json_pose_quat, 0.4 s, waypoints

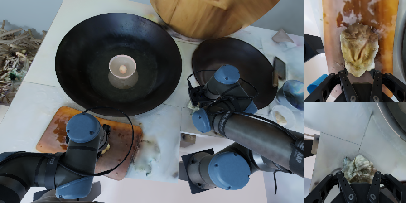R 300 -376 9, 0 0 -100, 100 -2 0, 75. L 196 110 33, 0 0 -100, 86 -51 0, 70. Camera 82 15 744, 36 -21 -91, -23 -97 13
{"right": {"position": [0.300, -0.376, 0.009], "rotation": [0.001, 0.714, 0.700, 0.000], "gripper": 0.075}, "left": {"position": [0.196, 0.110, 0.033], "rotation": [0.002, -0.869, -0.495, 0.000], "gripper": 0.070}}

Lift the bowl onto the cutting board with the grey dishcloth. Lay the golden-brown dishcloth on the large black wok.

{"right": {"position": [0.299, -0.376, 0.013], "rotation": [0.001, 0.715, 0.699, -0.001], "gripper": 0.034}, "left": {"position": [0.197, 0.110, 0.037], "gripper": 0.043}}
